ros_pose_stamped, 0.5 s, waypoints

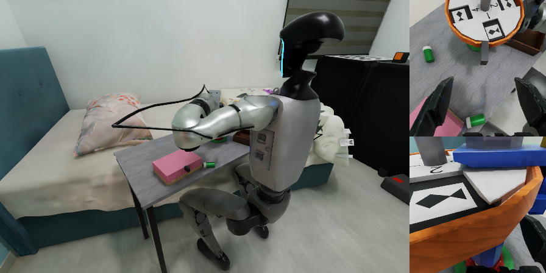R 354 -33 182, 74 67 -5, 68 -74 2, 79. L 234 83 255, 53 -54 -65, -72 -69 -1, 79. Camera -272 501 563, 70 -51 -49, -59 -81 0
right_pose: {position: {x: 0.3540, y: -0.0330, z: 0.1816}, orientation: {x: -0.673, y: -0.270, z: -0.645, w: 0.243}}
right_gripper: {position: 0.0794}
left_pose: {position: {x: 0.2342, y: 0.0831, z: 0.2546}, orientation: {x: 0.836, y: -0.357, z: 0.385, w: 0.161}}
left_gripper: {position: 0.0794}

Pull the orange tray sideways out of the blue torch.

right_pose: {position: {x: 0.3537, y: -0.0324, z: 0.1815}, orientation: {x: -0.671, y: -0.273, z: -0.644, w: 0.246}}
right_gripper: {position: 0.0382}
left_pose: {position: {x: 0.2341, y: 0.0831, z: 0.2544}, orientation: {x: 0.836, y: -0.357, z: 0.385, w: 0.161}}
